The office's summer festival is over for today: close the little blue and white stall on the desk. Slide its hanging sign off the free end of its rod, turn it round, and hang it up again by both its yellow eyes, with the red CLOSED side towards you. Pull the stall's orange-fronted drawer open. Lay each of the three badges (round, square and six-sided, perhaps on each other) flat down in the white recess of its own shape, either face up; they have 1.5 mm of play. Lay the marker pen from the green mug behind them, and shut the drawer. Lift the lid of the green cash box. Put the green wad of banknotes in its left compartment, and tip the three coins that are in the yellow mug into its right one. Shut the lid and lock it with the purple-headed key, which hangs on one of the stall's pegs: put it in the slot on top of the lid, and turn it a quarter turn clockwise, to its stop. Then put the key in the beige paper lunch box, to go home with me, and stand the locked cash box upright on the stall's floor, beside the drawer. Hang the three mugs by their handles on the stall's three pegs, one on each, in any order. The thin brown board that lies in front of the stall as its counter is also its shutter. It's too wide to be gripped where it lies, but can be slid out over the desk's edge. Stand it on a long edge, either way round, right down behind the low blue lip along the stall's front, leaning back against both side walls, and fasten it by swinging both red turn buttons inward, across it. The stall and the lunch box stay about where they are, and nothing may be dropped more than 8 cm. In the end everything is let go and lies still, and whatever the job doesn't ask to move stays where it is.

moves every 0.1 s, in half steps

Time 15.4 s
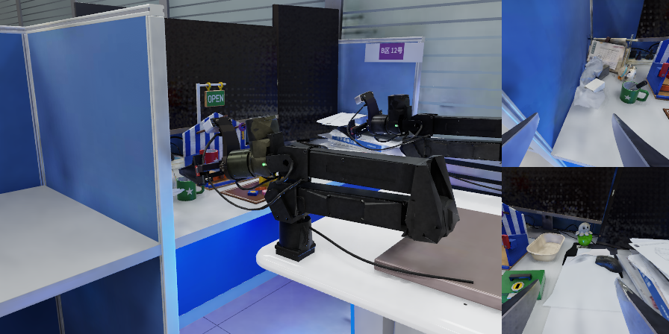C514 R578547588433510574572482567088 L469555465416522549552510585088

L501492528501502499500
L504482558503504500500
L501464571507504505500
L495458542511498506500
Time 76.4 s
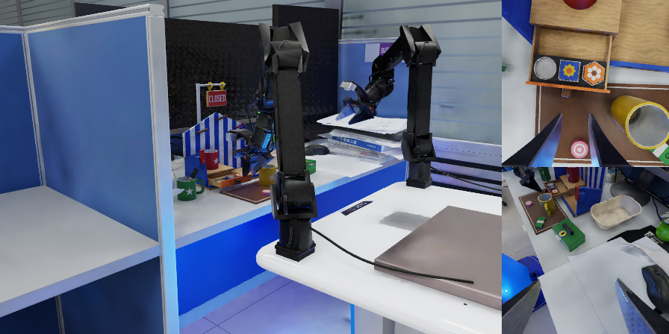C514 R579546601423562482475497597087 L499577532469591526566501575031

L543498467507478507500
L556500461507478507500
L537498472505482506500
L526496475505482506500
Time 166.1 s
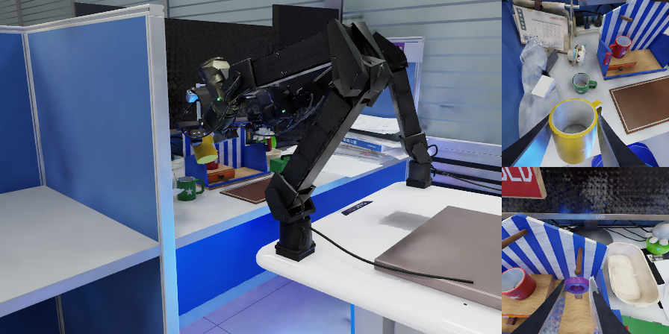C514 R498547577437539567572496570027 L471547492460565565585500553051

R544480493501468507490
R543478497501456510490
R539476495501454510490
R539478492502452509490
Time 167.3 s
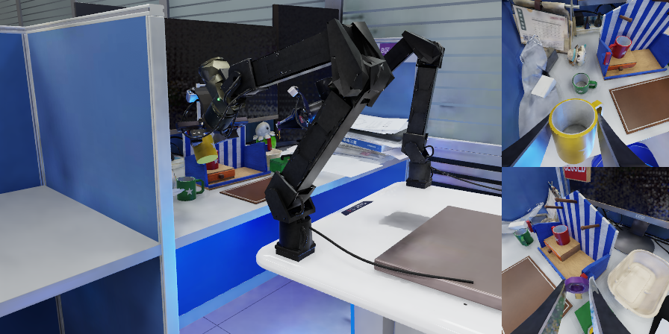C514 R523547579406535499499501600027 L471547492460565565585500553051

R530522500504448507490
R528524504504448507490
R528526507504448507490
R529530506502450506490
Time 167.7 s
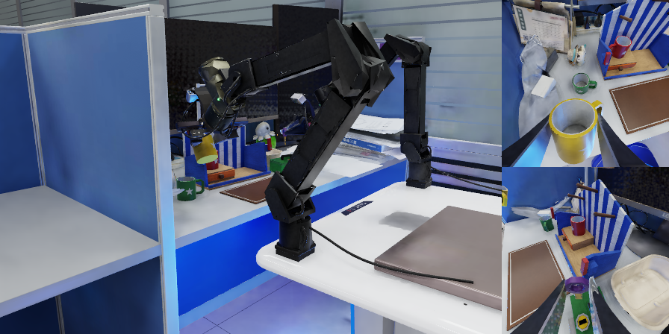C514 R528553582410533472470500596027 L471547492460565565585500553051

R531532505501452504490
R523518499501466504490
R519518494500476506490
R513518497500482506490
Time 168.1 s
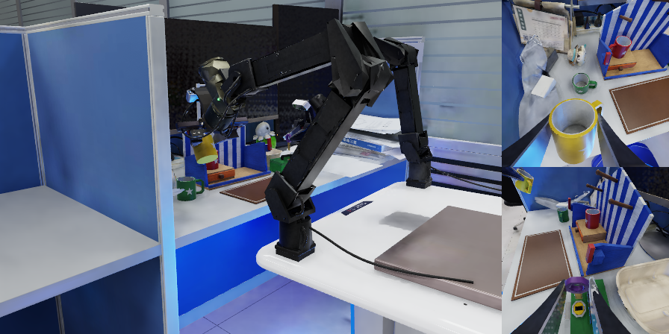C514 R531558584416533456453498588027 L471547492460565565585500553051

R511520498497484505490
R511516498497486505490
R507506496497490505490
R506504495497494503490
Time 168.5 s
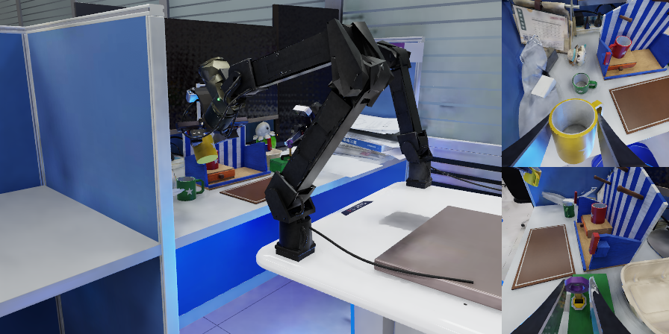C514 R533562584419533451448498585026 L471547492460565565585500553051

R503502497496496504490
R503506497496498504490
R503508497496498504490
R502506496497498505490
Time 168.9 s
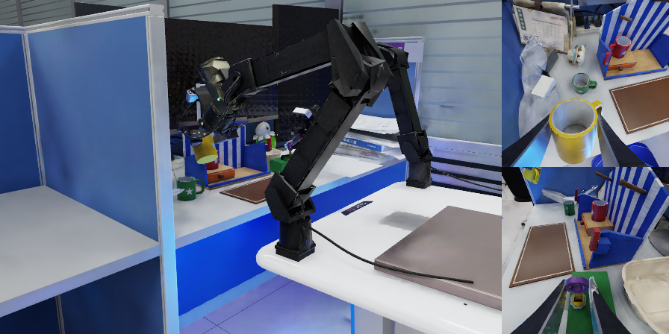C514 R533565584419533451447498585026 L471547492460565565585500553051

R502502496496498504490
R502496496496498504490
R502494496496498504490
R502492496496498504490
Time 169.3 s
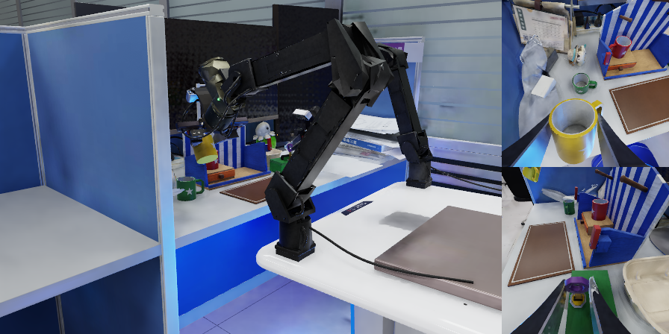C514 R533565584419532451447498585026 L471547492460565565585500553051

R502492496496498504490
R503496497
R503498497
hold
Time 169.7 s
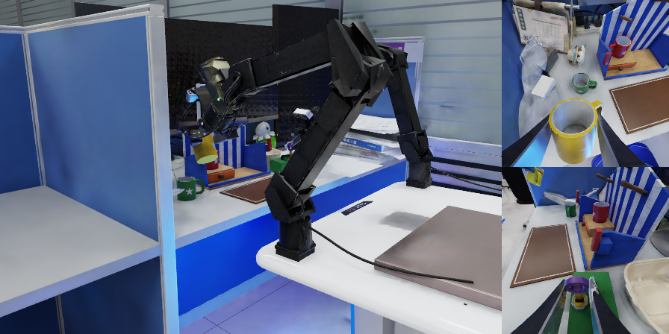C514 R533565584419530450447498585026 L471547492460565565585500553051

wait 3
R500500503
R502500506501498501490
R501500504
hold
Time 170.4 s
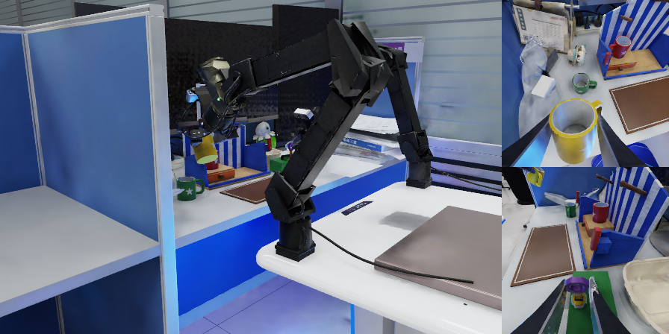C514 R533565585419530449446498584026 L471547492460565565585500553051

hold
hold
R500504500
R500506500
R500510500
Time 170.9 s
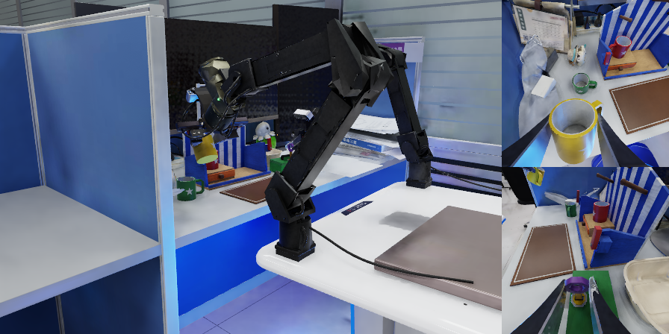C514 R533566584419530449446498584026 L471547492460565565585500553051

R499512501
R499508501
R500504500
hold
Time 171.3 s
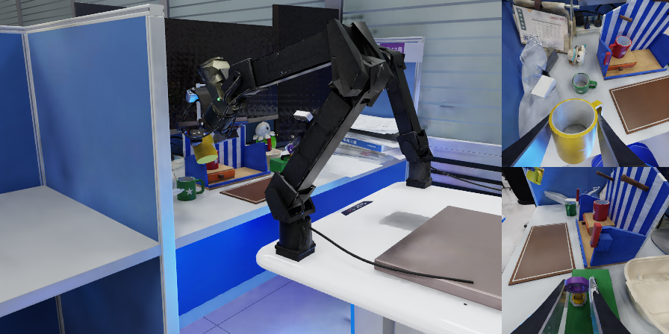C514 R533567585419530449446499584026 L471547492460565565585500553051

hold
R500504500501516501490
R499504501501532501490
R494498508501544501490
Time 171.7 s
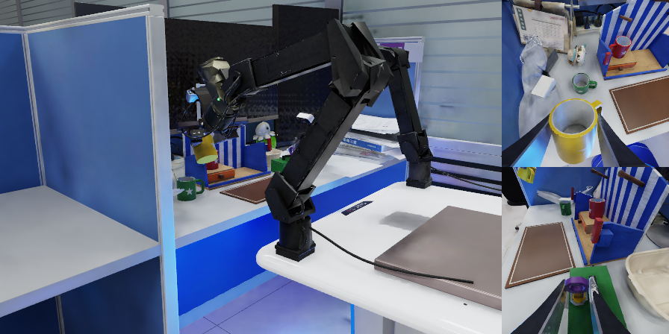C514 R534568583414529458455498590026 L471547492460565565585500553051

R491494514501546501490
R491492514500548503490
R491492514499548501490
R492492515500548500490
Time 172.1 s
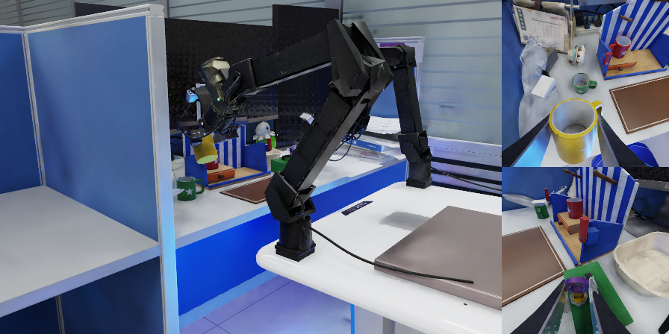C514 R534568583406530482481498598026 L471547492460565565585500553051

R494494514501548501490
R495494515500548503490
R495492515500550503490
R498494515500550503490
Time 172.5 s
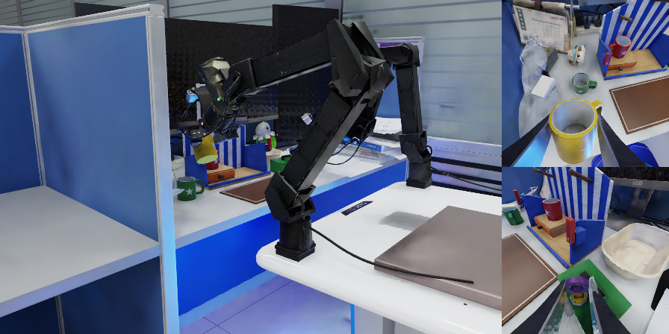C514 R533568583405530507507498600026 L471547492460565565585500553051

R499494514500550503490
R500494516500550503490
R502494514500550503490
R503494516500550503490
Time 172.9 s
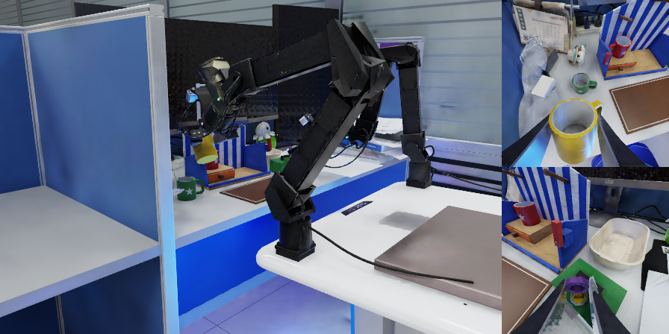C514 R532568583410530533533497594026 L471547492460565565585500553051

R505494514498550504490
R506494516498550504490
R508494515498550504490
R508494515500550503490
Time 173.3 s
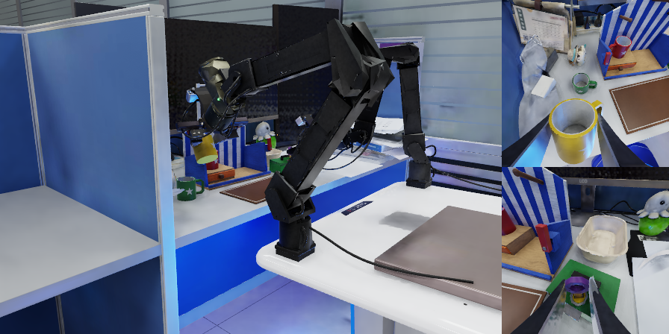C514 R532568583422530555557497582026 L471547492460565565585500553051

R508496515500552503490
R508496515500552503490
R510496515500552503490
R512496513500548503490
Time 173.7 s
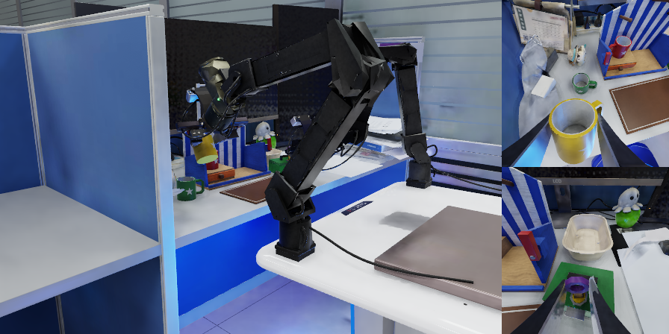C514 R531568583440530574577497564026 L471547492460565565585500553051

R512496513500546503490
R513496512500542503490
R513496512501540501490
R515496511501536501490
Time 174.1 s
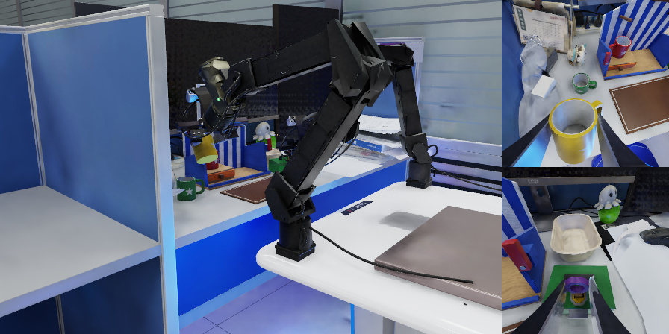C514 R530568583456531584588498547026 L471547492460565565585500553051

R515496511503534503490
R515496508504524502490
R515494508504516502490
R514494509503510500490
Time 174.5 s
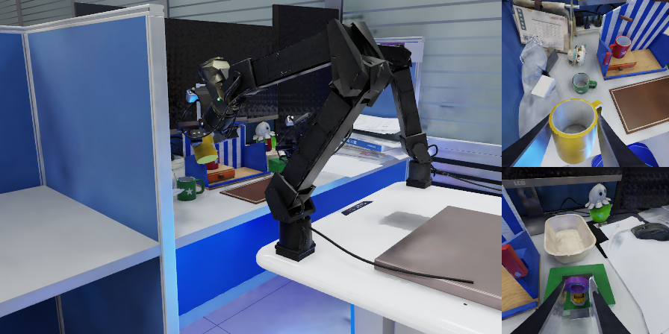C514 R531568584463531588592499539026 L471547492460565565585500553051

R514494509504508499490
R512496508504508499490
R511496506504508499490
R512494508504508499490
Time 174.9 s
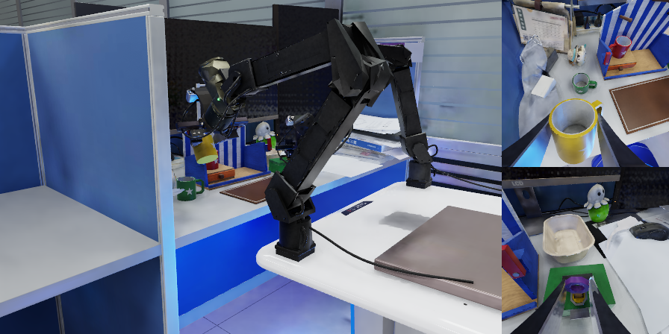C514 R531568584465531588593498537026 L471547492460565565585500553051

R510496505504506499490
R505496503
R503496503
hold
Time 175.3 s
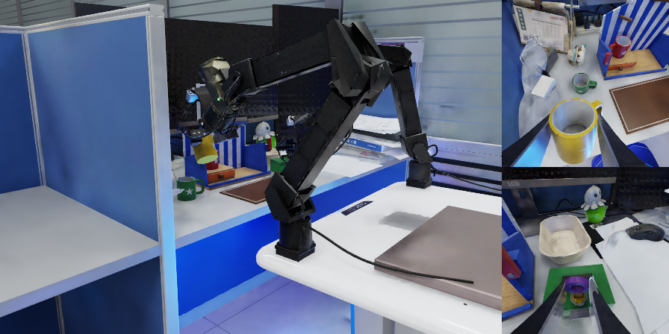C514 R532568584467530589593497536026 L471547492460565565585500553051

hold
hold
R499492501500498503490
R499486501500496503490
R497482500500494503490
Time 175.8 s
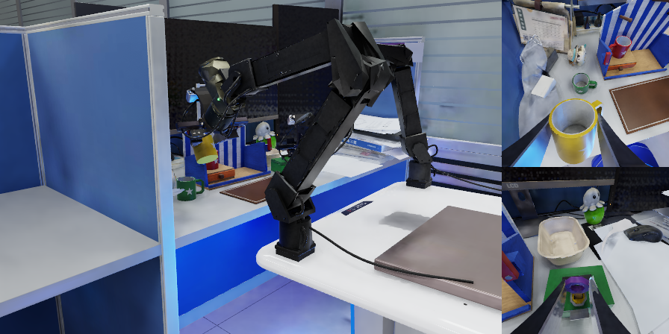C514 R533566585467529590593497536026 L471547492460565565585500553051

R495480497500490503490
R493480495499490501490
R490478495497488500490
R489472494496490498490
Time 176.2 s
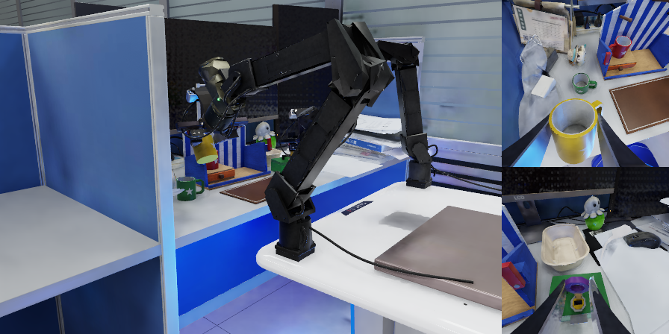C514 R533561585465528589593498537026 L471547492460565565585500553051

R489468494496492498490
R475476511485484489490
R460484530474476480490
R452496540469470474490
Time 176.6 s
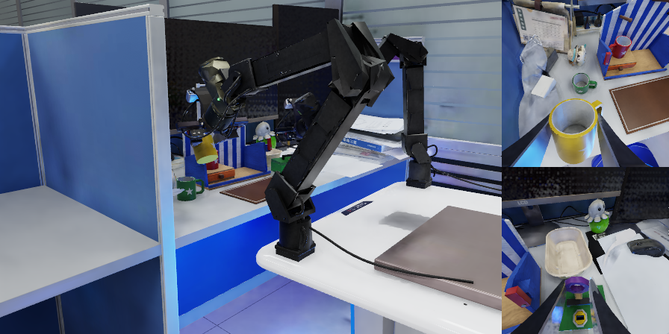C514 R529555590462537585590496543026 L471547492460565565585500553051

R451504535466468471490
R451510535466468471490
R451512535465468472490
R454522533463468471490
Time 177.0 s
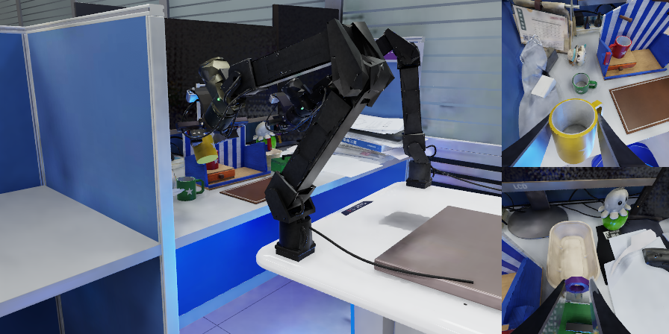C514 R522554599459556572584492554026 L471547492460565565585500553051

R454522530463466471490
R456526529463466471490
R456528529463468474490
R459534529463470474490
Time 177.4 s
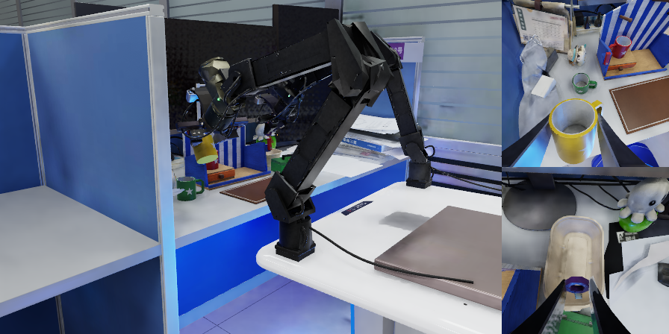C514 R513557610461577551572491569026 L471547492460565565585500553051

R457534527463470474490
R463548522465470475490
R469556514469474480490
R482546500475480484490
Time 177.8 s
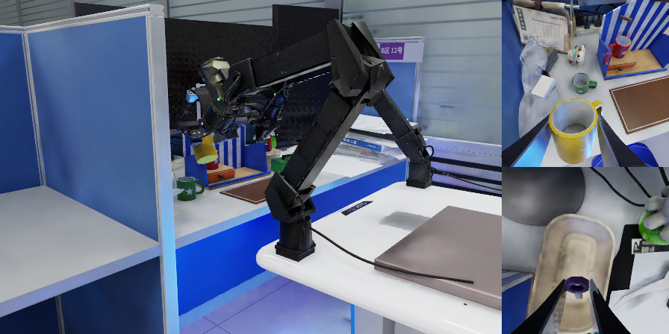C514 R507566618468589532562494578026 L471547492460565565585500553051

R489540491483486493490
R492534485490492501490
R490534485493494504490
R488530487493494504490
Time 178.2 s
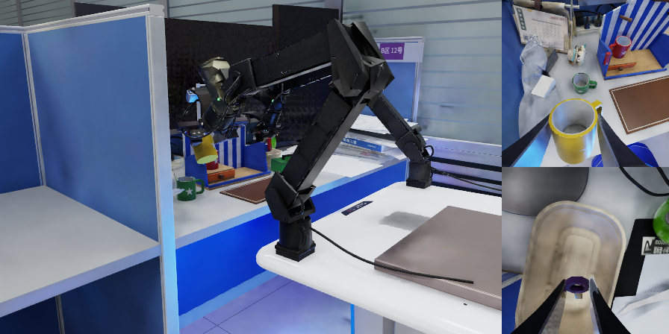C514 R507572619470591529560494580026 L471547492460565565585500553051

R488522487494494505490
R489518488494494505490
R489516488493496504490
R488514487493496504490
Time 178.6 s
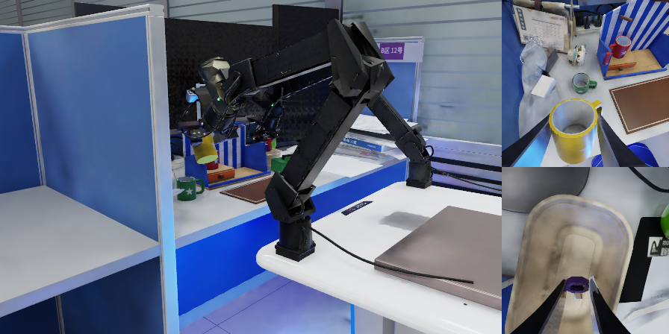C514 R507576619470591528559494580026 L471547492460565565585500553051

R491516487493496504490
R489514488494496505490
R491510487494496505490
R491506487494494505490
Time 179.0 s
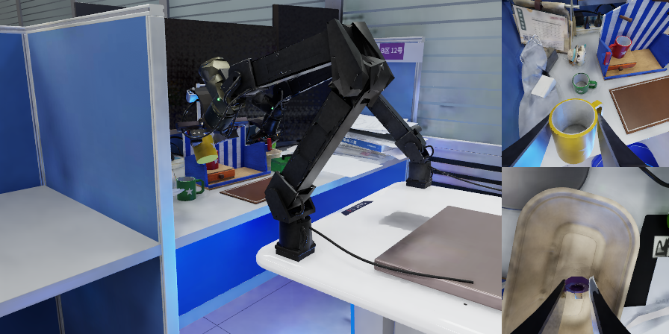C514 R507578619470591528559494580026 L471547492460565565585500553051

R491502487493494504490
R491498487493496504490
R491498487493496504490
R492500485493496504490
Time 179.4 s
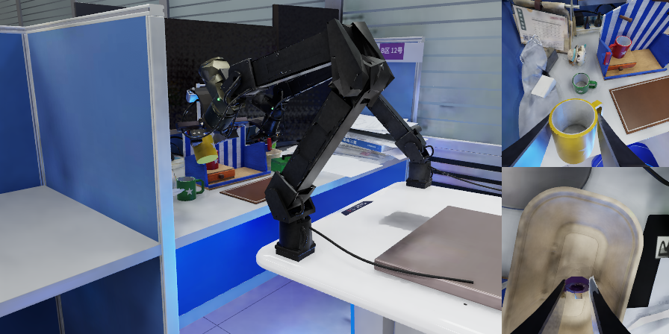C514 R506578618469591527559496581026 L471547492460565565585500553051

R494500490494496502490
R495500494
R497500497
hold
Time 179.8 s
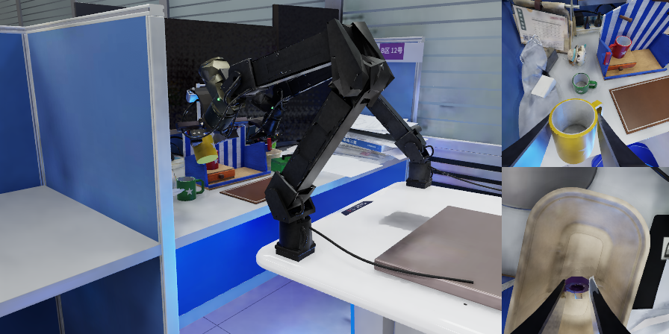C514 R506578617468591525558498582026 L471547492460565565585500553051

hold
hold
R499500499500500500518
R500500500500500500518
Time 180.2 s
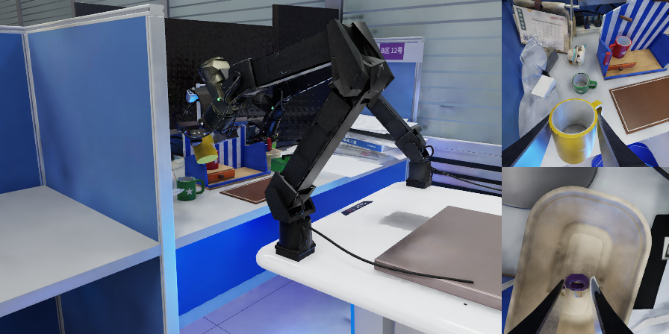C514 R506578617468592525558498582036 L471547492460565565585500553051

R500500500501500501514
hold
hold
R499494501
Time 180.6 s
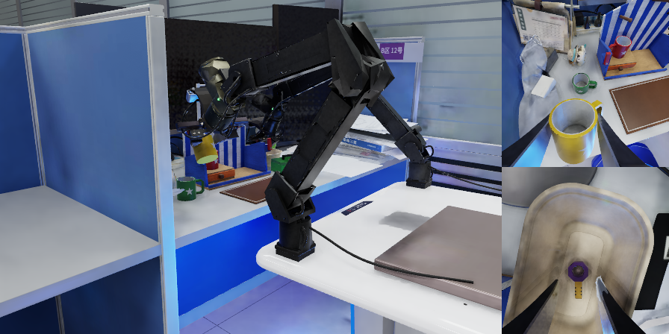C514 R506579617468592525558498582043 L471547492460565565585500553051

R499496501
R500496500
R500496500
R504468499
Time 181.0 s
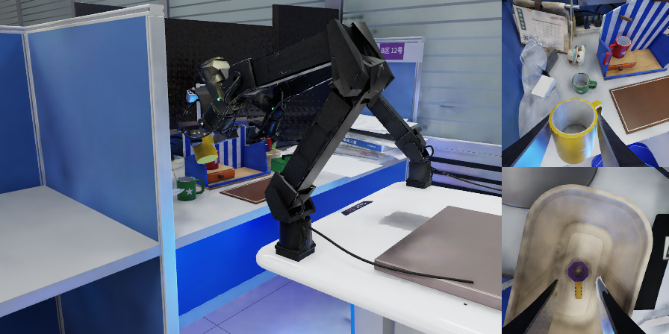C514 R506578617468591525558498582043 L471547492460565565585500553051

R507442496
R510420491
R513414488
R518408478499498499500
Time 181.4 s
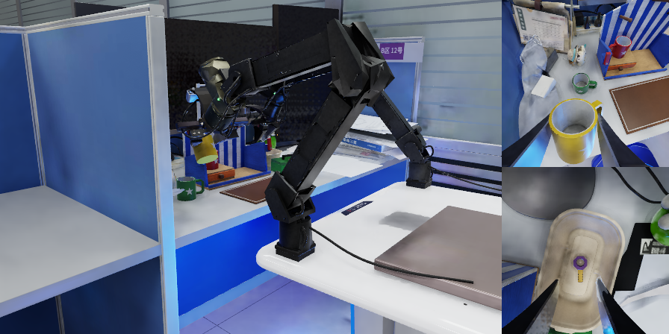C514 R507563616466591526558498582043 L471547492460565565585500553051

R519398470500498500500
R518390463501496504500
R515388460501494507500
R507398448502490511500
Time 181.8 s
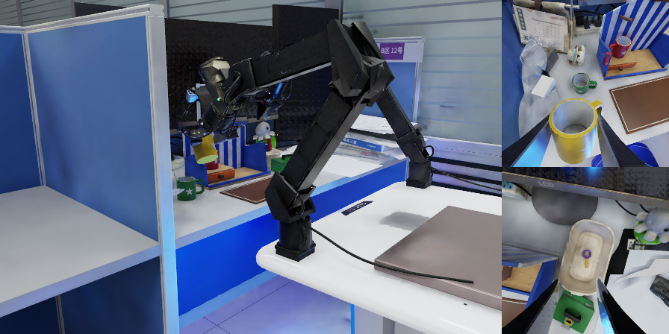C514 R509542610461588527555499583043 L471547492460565565585500553051

R501406435505486517500
R485438425507482526500
R473464428508480530500
R471486456506486522500
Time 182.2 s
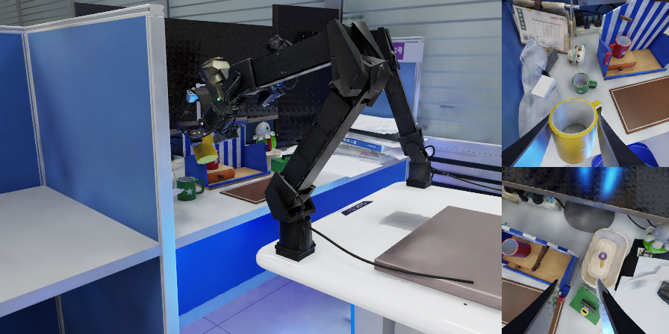C514 R507531597446580525546503589043 L471547492460565565585500553051

R467492457508484525500
R465500448510482529500
R457498434511478536500
R452494431512476540500
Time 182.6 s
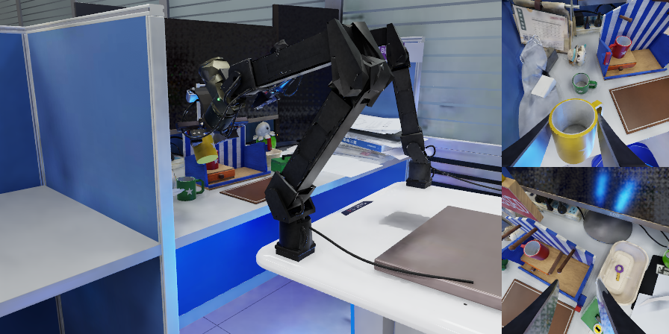C514 R503532586431569522534505594043 L471547492460565565585500553051

R454492434512476540500
R454492434512476540500
R454492434512476540500
R456492432512478540500
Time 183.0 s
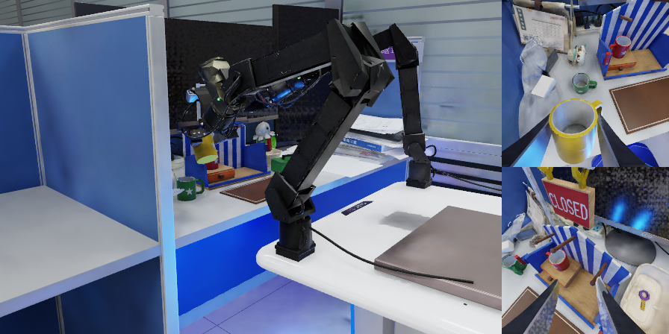C514 R496534574415550514519504598043 L471547492460565565585500553051

R456504435510478539500
R455512438510478539500
R467512460507484529500
R470530473506488522500
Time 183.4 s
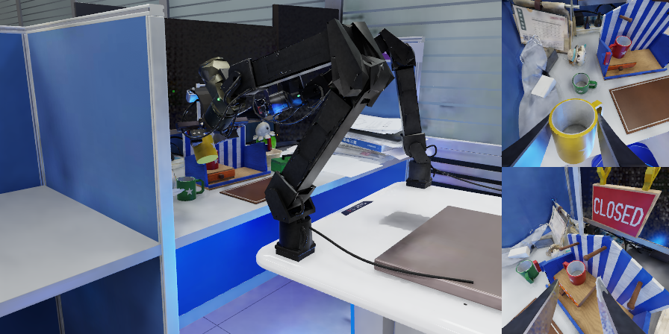C514 R490537564405532506507502600043 L471547492460565565585500553051

R470546478504490520500
R467568475505490517500
R473570481505490514500
R475566493503494513500
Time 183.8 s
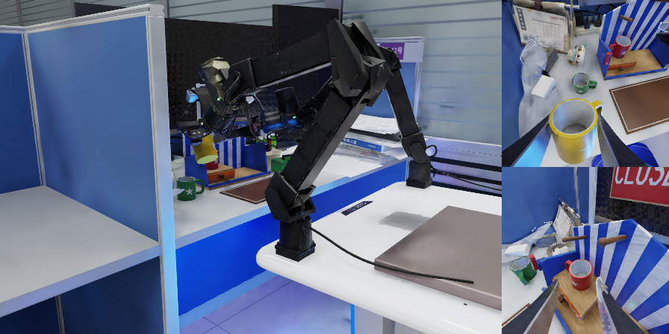C514 R485550561403524501501500600043 L471547492460565565585500553051

R479564497502496511500
R486546499501496507500
R489538499502496506500
R489534499502498506500
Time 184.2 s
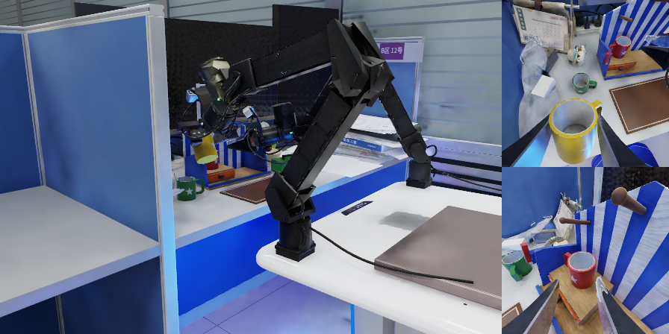C514 R483560560402520499499498600043 L471547492460565565585500553051

R489538502
R490528501501498504500
R491520502
R493518501
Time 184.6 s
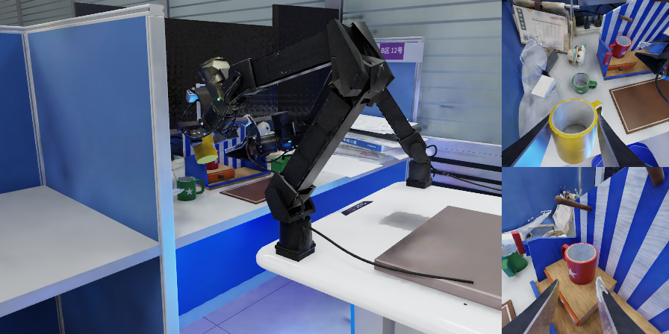C514 R482565560402519499498498600043 L471547492460565565585500553051

R493518501
R493518501
R494518500500498503500
R494518500
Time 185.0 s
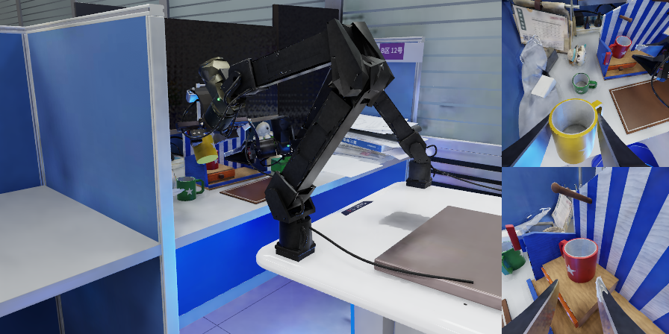C514 R481568560402519498498498600043 L471547492460565565585500553051

R496512501
R499506501
R499502501
hold
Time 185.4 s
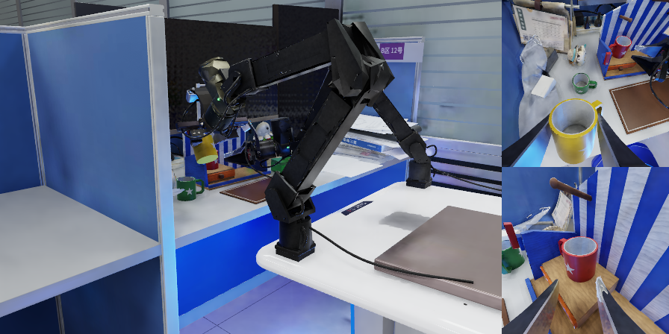C514 R481569561402518498498498600043 L471547492460565565585500553051

hold
R499504499
hold
hold
hold
